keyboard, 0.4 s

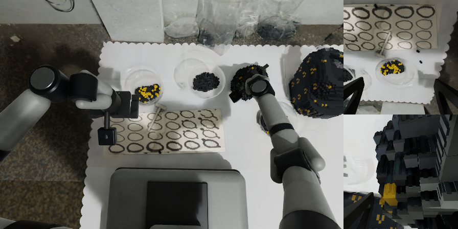R 349 875 342, 42 89 18, -47 4 88, 67. L -170 617 164, 1 100 -1, -100 1 0, 89. Camera 939, -2 97 25, 100 2 0

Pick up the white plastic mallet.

R> a7 r55 s4 i2 q1 j3 z2 L> d4 f7 w2 e1 x5
